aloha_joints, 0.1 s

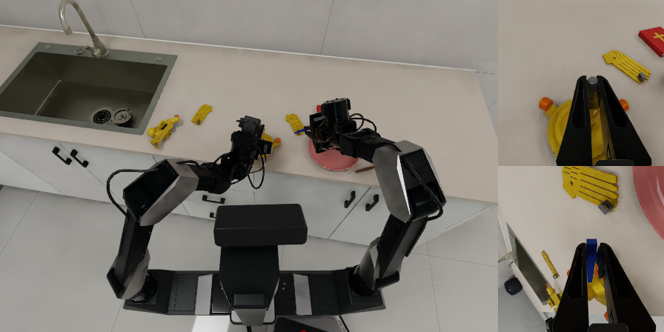R joints 18 106 -68 5 5 89, 429 -191 80, 68 29 -67, -64 -21 -74, 8. L joints -50 121 -71 -39 29 -4, 413 -37 120, 91 -36 -21, -37 -93 0, 10. Camera -115 -7 798, 50 1 -87, -2 -100 -2
[-0.872, 2.115, -1.242, -0.680, 0.513, -0.072, 0.09, 0.311, 1.847, -1.190, 0.080, 0.089, 1.559, 0.07]

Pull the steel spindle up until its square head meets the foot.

[-0.872, 2.110, -1.251, -0.667, 0.514, -0.073, 0.00, 0.343, 1.827, -1.028, -0.225, 0.110, 1.548, 0.00]
